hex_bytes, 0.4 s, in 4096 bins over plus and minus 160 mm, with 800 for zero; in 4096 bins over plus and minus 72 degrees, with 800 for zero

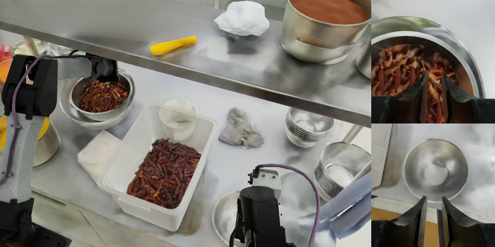R 149 665 245, 11 68 72, 99 0 -16, 21. L -281 747 831, 1 65 76, 100 -4 2, 19. Camera 872, 0 78 63, 100 0 0

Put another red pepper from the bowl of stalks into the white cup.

800800800800800800BE27EE7F58038037FC80DC5C
